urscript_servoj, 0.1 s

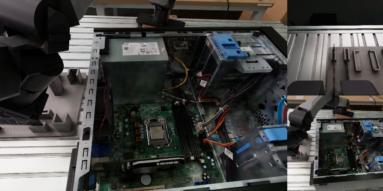R joints -9 154 146 -55 38 52, 569 -164 55, 26 -66 -70, -94 -35 -2, 1. Camera 669 120 388, -59 -15 -79, -31 95 5
servoj([-0.1488, 2.6856, 2.5483, -0.9632, 0.6634, 0.9055])
rq_move(250)

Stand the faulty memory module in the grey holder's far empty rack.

servoj([-0.1483, 2.6774, 2.5396, -0.9616, 0.6608, 0.9074])
rq_move(255)
